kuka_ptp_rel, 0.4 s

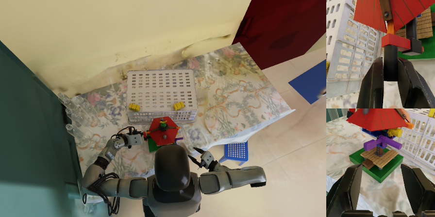R joints -23 -91 88 -22 32 -56 -16, 164 -122 178, 65 72 -25, 74 -67 -3, 43. L joints -21 91 -25 -18 -31 -6 -32, 276 148 186, 45 -64 -62, -86 -12 -49, 14. Camera -43 47 1163, 43 -3 -90, -6 -100 0

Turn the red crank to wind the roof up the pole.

R: GRIP(43.5)
L: PTP_REL {A1 -2.58, A2 -2.89, A3 -1.19, A4 2.28, A5 1.71, A6 0.60, A7 -1.68}
L: GRIP(0.0)
